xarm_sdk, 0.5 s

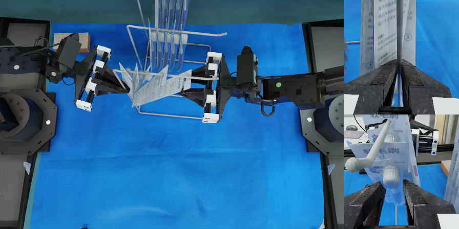R 36 9 230, 9 100 -3, 100 -9 -1, 18. L 45 135 179, -25 -93 -26, -97 26 2, 2. Camera -162 28 768, 24 -1 -97, 0 -100 1
right.set_servo_cartesian([36.0, 8.9, 229.8, -159.5, -88.2, 64.6])
right.set_gripper_position(241)
left.set_servo_cartesian([44.8, 134.9, 179.2, 174.7, -75.1, -99.6])
left.set_gripper_position(30)

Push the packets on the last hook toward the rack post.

right.set_servo_cartesian([35.6, 18.4, 234.5, -119.2, -89.3, 24.7])
right.set_gripper_position(73)
left.set_servo_cartesian([44.6, 135.1, 179.5, 174.6, -75.1, -99.5])
left.set_gripper_position(0)
